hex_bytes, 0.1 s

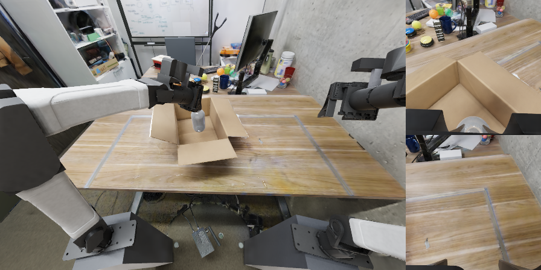R 448 304 367, 17 65 75, 98 -2 -21, 74. L -28 338 478, 49 51 71, 82 0 -57, 21. Camera 542, -1 73 69, 100 1 0

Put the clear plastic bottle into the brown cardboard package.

8008008008008008000067877FF85E7FF802811FFF
